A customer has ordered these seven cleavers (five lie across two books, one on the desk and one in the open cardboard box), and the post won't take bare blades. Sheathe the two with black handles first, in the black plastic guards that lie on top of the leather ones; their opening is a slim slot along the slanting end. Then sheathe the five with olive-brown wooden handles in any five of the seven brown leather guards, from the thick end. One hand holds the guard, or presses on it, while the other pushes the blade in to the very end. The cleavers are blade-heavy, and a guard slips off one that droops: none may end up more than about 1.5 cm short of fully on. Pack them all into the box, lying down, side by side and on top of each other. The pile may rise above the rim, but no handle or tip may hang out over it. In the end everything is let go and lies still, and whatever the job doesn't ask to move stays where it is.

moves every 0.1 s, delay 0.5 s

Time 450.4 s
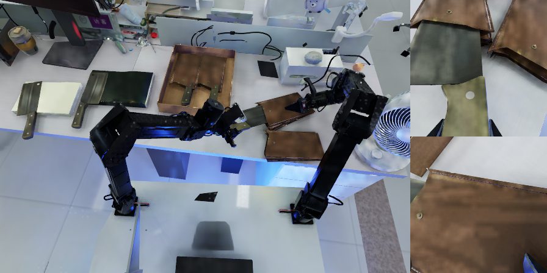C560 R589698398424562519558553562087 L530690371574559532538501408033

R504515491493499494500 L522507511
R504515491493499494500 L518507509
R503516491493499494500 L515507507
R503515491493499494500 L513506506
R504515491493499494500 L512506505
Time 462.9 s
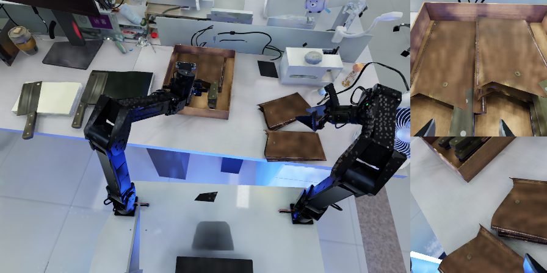C560 R584669366430556543569538562087 L480682416511551585599500488049

L438524477493499502500
L439524478493499501500
L440524478492499500500
L442524478492499499500
L442522479493499499500
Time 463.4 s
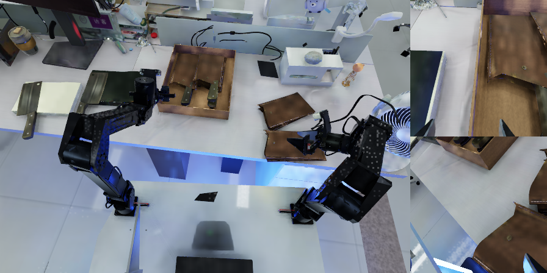C560 R576675350427549547568548556087 L449684410506549587600500493049

L443520482495500498500
L443519483495500498500
L444517483495500498500
L444517482496500497500
L445520481495500496500
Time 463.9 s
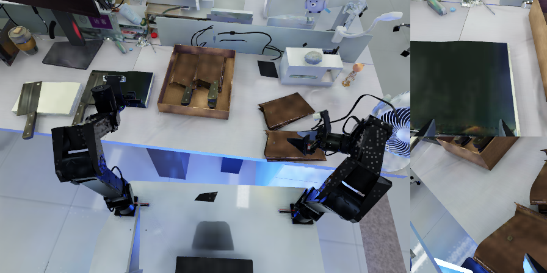C560 R576675350426549547567548556087 L421685405502547588600500498049

L448521483495500496500
L451521484496500496500
L473530488495500495500
L494538492495501494500
L507532496495502494500
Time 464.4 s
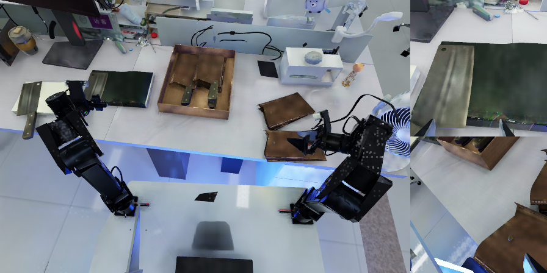C560 R576675350426549546567548556087 L386683399497541591600503502049

L508524494495501494500
L508519493494500494500
L508520493494500493500
L508521493493500492500
L508521493493500492500
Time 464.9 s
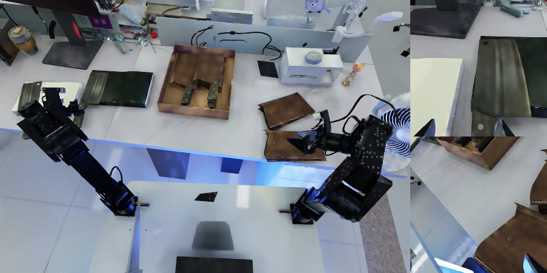C560 R576675350426549546567548556087 L367688396495539592600506503049

L509521492493500492500
L508521493493500492500
L508521493493500492500
L508521493493500492500
L508521492493500492500
L508521492493500492500
L507517494495500494500
L507516494495500495500
L506516494495500495500
L506515495495500495500
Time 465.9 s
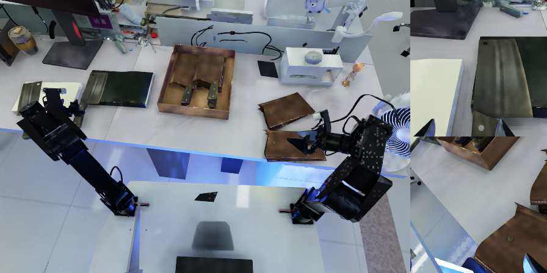C560 R576675350426549546567548556087 L367688397495538592600507502049

L506515495495500494500
L506515494495500494500
L506515494495500494500
L506515494495500495500
L506515494495499495500
L505515495495499494500
L505514495496499495500
L504514495496499495500
L505514495495500495500
L505515494495500494500
L505515494495499494500
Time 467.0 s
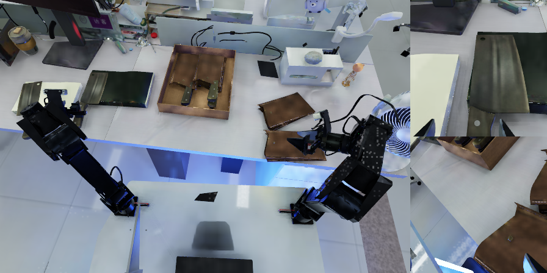C560 R576675350426549546567548556087 L368689396496540592600505502049

L506525495495499494500
L506536496494500494500
L507545496493500492500
L508546495493499492500
L508543495493499493500
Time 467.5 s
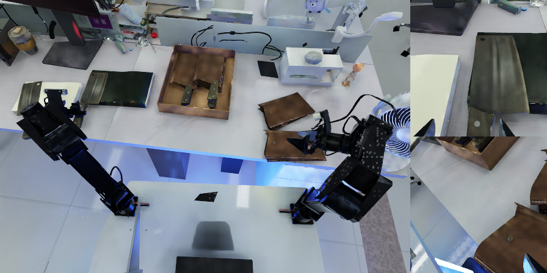C560 R576675350426549546567548556087 L368689396496539592600506502049

L507539495493499493500
L505528495494499494500
L505519494495499495500
L505513494496498496460
L505513494495498495460
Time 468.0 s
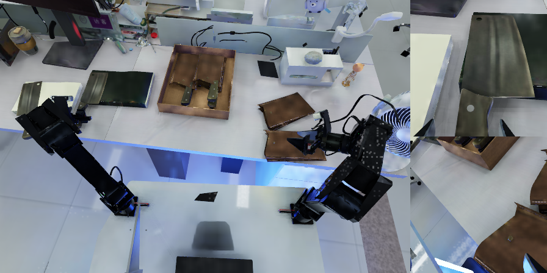C560 R576675350426549546567548556087 L369701397498542591600502501049

L505514493495499495465
L505514493495499495470
L505514493495499494470
L505514493495499494470
L503491497497500497490
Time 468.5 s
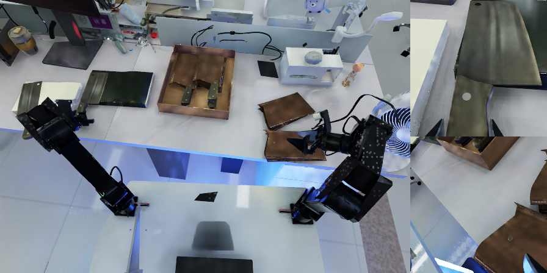C560 R576675350426549546567548556087 L370706397499543590600502501033

L502468500500501500490
L503446501503502500490
L505434502506504500490
L507449499505504498490
L509467497503504496490
L508493496499502494490
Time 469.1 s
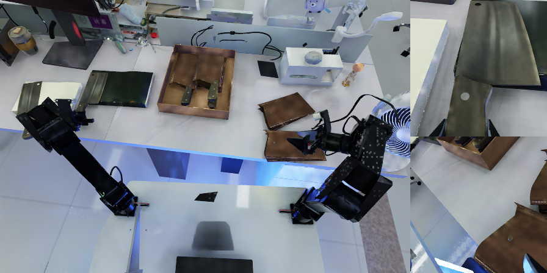C560 R576675350426549546567548556087 L370704397498544590600501501030

L505504497498501495490
L505505498498501496490
L504504498499501496490
L504504498499501496490
L504503498499501497490
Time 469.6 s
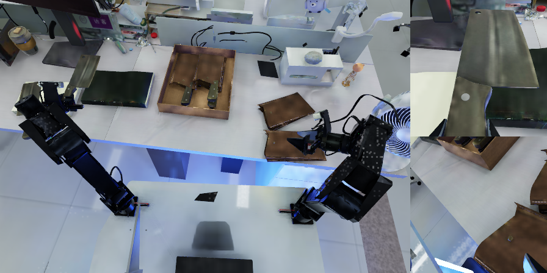C560 R576675350426549546567548556087 L369681398498537593600506500030

L504504499499501497490
L504504499499501497490
L504503498499501497490
L504503498499501497490
L504504498499501497490
L504503499499501497490
L504503499499501497490
L504504498499501497490
L504503498499501497490
L516500494499500496490
L528496489498499495490
L549489484499506496490
L564487481500513497490
L570495479499521496490
L569501478498526496490
